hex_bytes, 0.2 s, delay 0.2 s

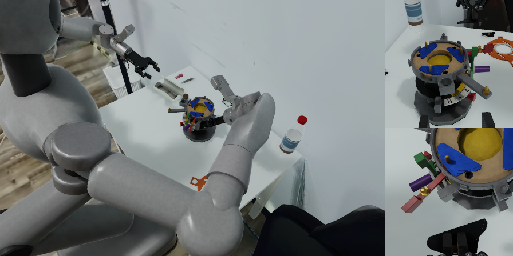R 70 682 572, -41 78 47, 85 14 51, 5. L -166 630 808, 79 31 -53, -56 0 -83, 50. Camera 878, 0 78 63, 100 0 0

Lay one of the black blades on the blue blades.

8FE8948858077B3717FFF80080080080080080049C
